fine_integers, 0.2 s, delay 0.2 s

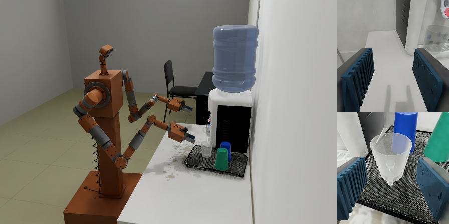R 609 -213 121, 90 6 -42, 7 -100 0, 46. L 572 243 151, 93 -24 -27, -25 -97 0, 37. Base. Camera 641 -1914 922, -10 93 -34, 99 11 0
60924,-21317,12060,-26195,-899,-16643,4595,57162,24348,15104,23646,-2989,18006,3651,0,0,0

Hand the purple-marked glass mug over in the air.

60843,-21249,12364,-26142,-911,-16690,4584,57270,24327,14740,23727,-3012,17945,3543,-1,-2,3
